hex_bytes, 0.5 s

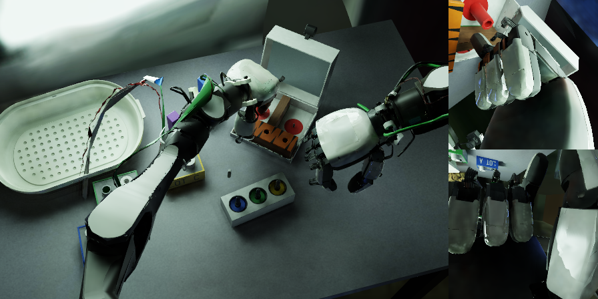R 206 881 427, -2 70 -72, 100 0 -3, 18, tips 42 95 67, 45 51 71, 24 75 5, 38 73 -10, 51 70 -25. L 60 954 612, 43 87 -22, 48 -1 88, 49, tips 34 -106 77, 36 -32 80, 22 -73 12, 37 -72 -1, 51 -71 -14. Camera 1008, 0 87 50, 100 0 0

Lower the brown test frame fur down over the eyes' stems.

800800800800800800C108008008008008008008008008008008008008008008008657FD89F8008008006E9800800800800800800800800800800800800800800800
